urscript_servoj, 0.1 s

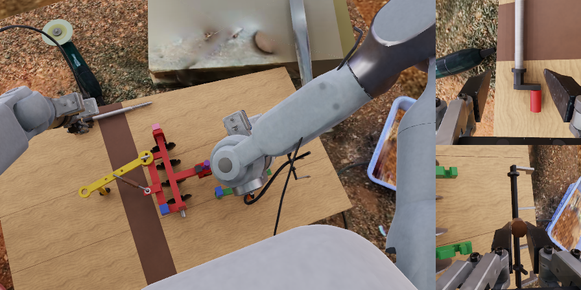R joints 25 60 -101 116 147 10 86, 340 -247 274, 20 -52 -83, -9 -85 51, 15. L joints -22 -62 105 -60 -44 4 25, 628 188 187, 30 -25 -92, -95 5 -32, 54. Camera 101 9 1213, 30 -11 -95, -35 -94 0
servoj([0.4414, 1.0512, -1.7587, 2.0235, 2.5647, 0.1717, 1.5019]) # right
rq_move(217) # right
servoj([-0.3829, -1.0794, 1.8384, -1.0503, -0.7708, 0.0752, 0.4305]) # left
rq_move(119) # left

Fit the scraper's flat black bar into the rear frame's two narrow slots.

servoj([0.4173, 1.1521, -1.7161, 1.9607, 2.5887, 0.1858, 1.4998]) # right
rq_move(255) # right
servoj([-0.3815, -1.0797, 1.8367, -1.0487, -0.7705, 0.0752, 0.4319]) # left
rq_move(117) # left
